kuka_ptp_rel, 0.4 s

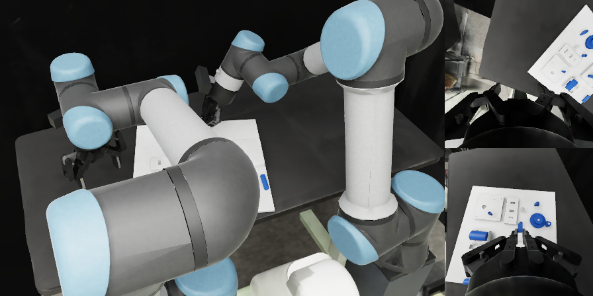R joints -173 -74 116 -142 -66 -67, 513 49 114, 11 43 -90, 97 -25 0, 11. L joints -182 -109 126 -108 -90 -22, 342 370 209, 0 0 -100, 34 -94 0, 85. Camera -441 413 974, 67 -30 -68, -41 -91 0

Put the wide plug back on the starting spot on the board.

R: PTP_REL {A1 -1.30, A2 -4.35, A3 2.54, A4 -2.37, A5 -2.00, A6 10.61}
R: GRIP(0.0)
L: PTP_REL {A1 0.03, A2 -0.01, A3 -0.05, A4 -0.01, A5 0.02, A6 0.01}
